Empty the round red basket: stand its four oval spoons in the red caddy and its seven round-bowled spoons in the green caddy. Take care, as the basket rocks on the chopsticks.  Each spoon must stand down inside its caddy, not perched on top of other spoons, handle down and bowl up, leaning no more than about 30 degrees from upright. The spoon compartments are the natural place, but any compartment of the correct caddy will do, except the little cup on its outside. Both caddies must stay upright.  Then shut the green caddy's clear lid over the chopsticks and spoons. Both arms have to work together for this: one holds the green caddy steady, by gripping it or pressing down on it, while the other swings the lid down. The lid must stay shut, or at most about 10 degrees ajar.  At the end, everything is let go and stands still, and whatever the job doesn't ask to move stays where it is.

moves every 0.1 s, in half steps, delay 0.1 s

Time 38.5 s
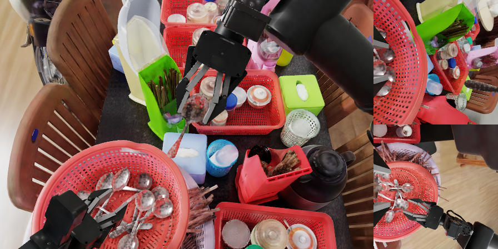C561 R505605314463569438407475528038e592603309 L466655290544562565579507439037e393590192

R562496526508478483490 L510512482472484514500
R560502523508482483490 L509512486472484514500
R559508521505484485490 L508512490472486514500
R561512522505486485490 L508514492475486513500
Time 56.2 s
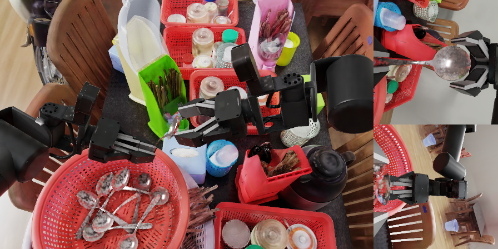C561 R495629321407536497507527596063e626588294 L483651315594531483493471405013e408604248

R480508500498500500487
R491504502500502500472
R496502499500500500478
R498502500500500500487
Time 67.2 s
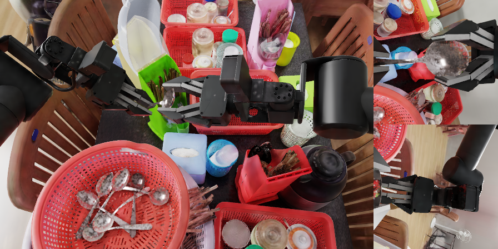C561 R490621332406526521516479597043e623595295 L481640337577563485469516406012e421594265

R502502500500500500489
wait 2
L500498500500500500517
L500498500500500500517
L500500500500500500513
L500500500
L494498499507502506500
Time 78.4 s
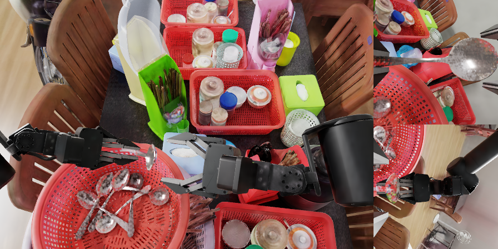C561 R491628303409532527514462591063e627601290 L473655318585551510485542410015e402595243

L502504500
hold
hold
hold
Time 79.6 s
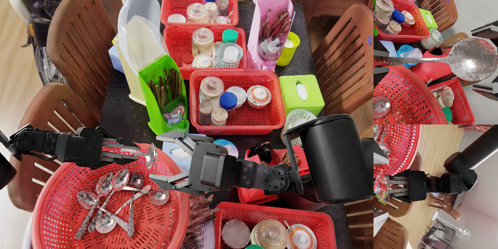C561 R485629305409529530518463591063e621606294 L473656318585551510486541410015e403595243

R483512504498500500488
R493508505500500498472
R498506502500500498478
R500502500500500500486
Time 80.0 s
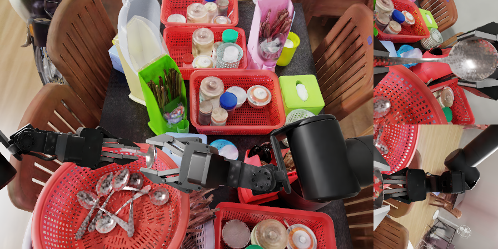C561 R482631306409530530519464591045e617609296 L473656318585551510486541410015e403595243

R500502500500500500489
R500502500500500500489
R500502500500500500489
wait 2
L500500500500500500514
L500500500500500500513
L498500500500500500511
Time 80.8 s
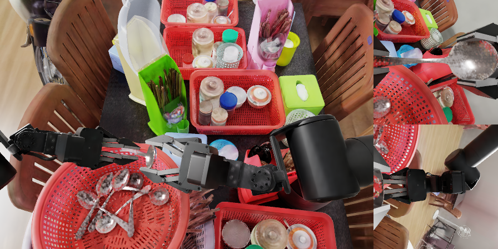C561 R482631306409530530519463591043e617609296 L473656318585551510486541410016e403595243

L498498500
R510488510500502500490 L485492495500494502500
R520476521500504498490 L473484492497490503500
R524478558499518496490 L460480485492478510500
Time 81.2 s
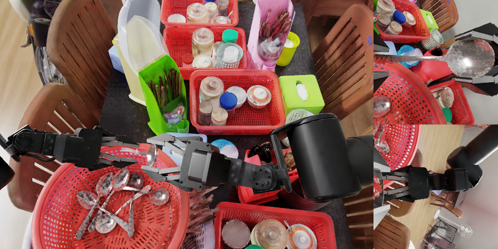C561 R483631308410530531520464591043e617608296 L471655318585552511488540409027e401594241

R523486591495532493490 L459480481489466514500
R519502619492540492490 L459480473488458516500
R515508628489542494490 L460486469486456519500
R512520632481542494490e453526518 L465490466484456519513
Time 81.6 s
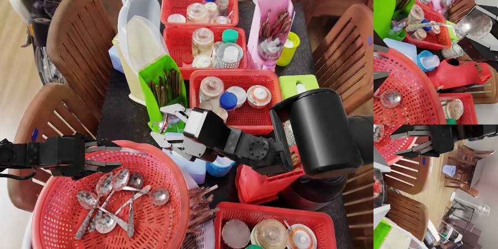C561 R488630327421537549539468586043e615606298 L462653314573563527509531405027e395587226

R509526629475540494490e447530519 L468492466484456519513
R508534623468536497490 L471500465481458520508
R506538620466534499490 L473504465481458520500
R506540602467528499490 L473510465481456522500e499498487
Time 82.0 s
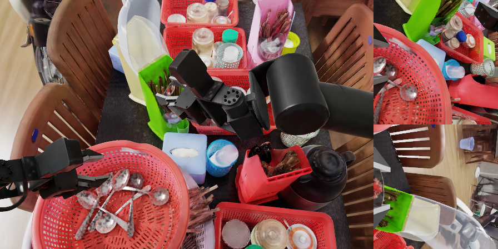C561 R490638352438552559560483578043e605610302 L455654307551577538537521409039e392582214

R505540579469522501490 L471516465479456522500e500498508
R504534548477514501490e466514507 L473524463475458519500
R502526527485508501490e477514501 L475530464475458519500
R498516508492502500490 L476534468475460519500
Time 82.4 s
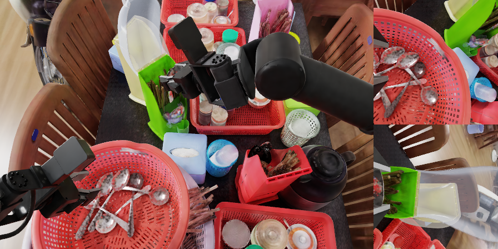C561 R491645366446562557570496571043e597612305 L448658300528588538560514421039e392581215

R500506502 L474538470472460516500
R498498498 L473546472472458514500
L473554472473456512500
L477558473473460510500
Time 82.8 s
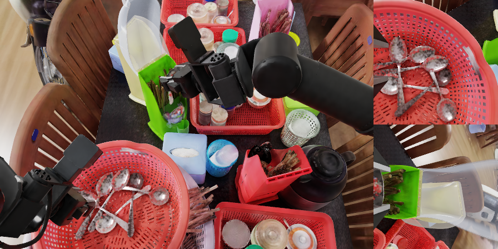C561 R491647367447564555571499570043e595613305 L443667293505597523583509444039e395581228

L480554477476464509500e513528536
L487540487482474506500e509526523
L493530492489484502500
L498514500496492501500
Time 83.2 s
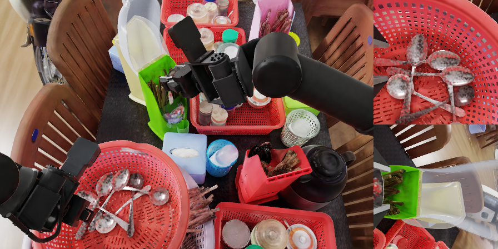C561 R491647367447564555571499570043e595612305 L440675289496600509592507462039e397585234

L498506498
hold
hold
hold
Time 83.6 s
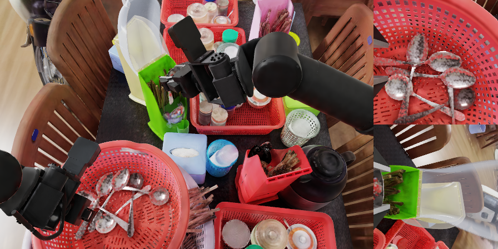C561 R491647367447564555571499570043e595612305 L440677289495600507593507465039e397586235

R500508498500502500490 L498526500500500500494
R500516498 L498548502500500500494
R500534498502502502490 L498560500498500500488
R498546500 L500560500497500497490
R499564496 L500550498498500500494
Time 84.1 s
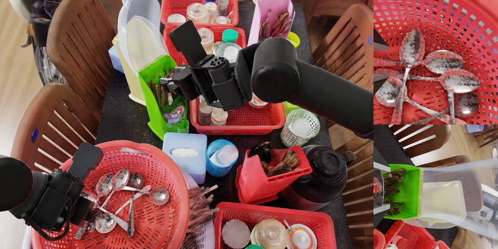C561 R491649367447563556572499570043e596614304 L439684290495600508593507465031e398589236

R500568500 L498538500
R498574498 L498526500
R498576498 L498518500
R498574498 L500510500
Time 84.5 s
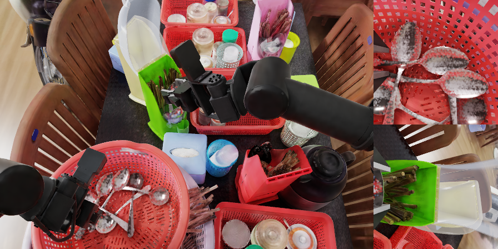C561 R491663367446563556572499570043e595619302 L439693290496600507593507465026e399593238

R498570498e485534482 L500506500
R498558498e485532482 L500502500500500500474
R498550498 L500502498498500500474
R500536500 L500502498498500500485
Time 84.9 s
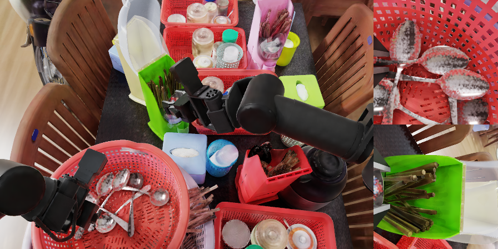C561 R490674367447563556572499570043e593624299 L439694290496600507594506465015e400593238

R500528500 L500500500500500500489e499508496
R498516498500500500514 L493494505500500500489e499504496
R498508498500500500512 L488490510500500498489
R498504498500500500508 L484488515
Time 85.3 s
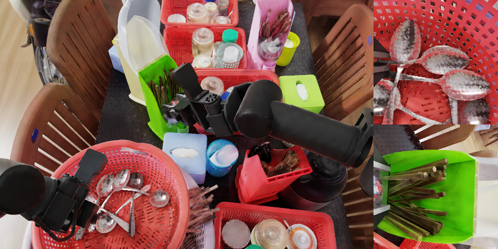C561 R490679367447563556572499570045e593626298 L439694290496600506593506465012e400594238

R498502498 L482488517
L489484512
L494478507
L499470504
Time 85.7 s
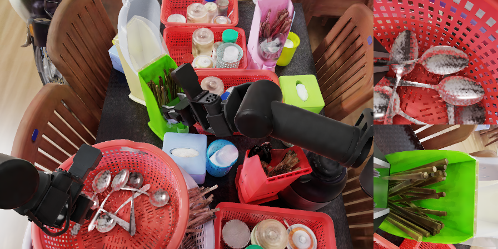C561 R490679367447563556572499570053e593626298 L437691292497600506593505465012e399592238

L502464502
L503460503
L504460501
L508462500
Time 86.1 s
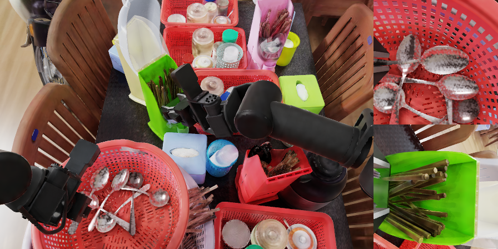C561 R490679367447563556572499570053e593626298 L437685292497600506594505465012e399590237

L510462500
L508472500
L506480501
L502488500
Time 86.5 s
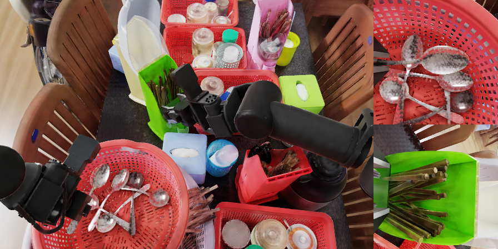C561 R490679367447563556572499570053e593626298 L439679291497600506594505465012e398587237

L500494500
hold
hold
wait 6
R505486495 L503482503502504498490
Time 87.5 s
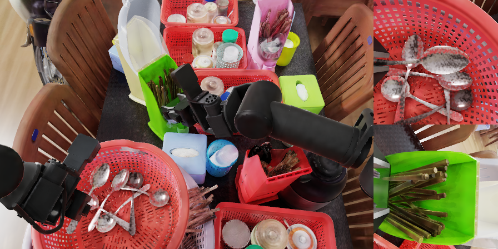C561 R490679367447563556572499570053e593626298 L439678291496600507593506465012e398587236

R510472490500498500500 L505462505505506495490
R522452484502484498500 L518440522513514487490
R529438480506472499500 L526430532520522482490
R533428479508464500500 L540430543527528477490
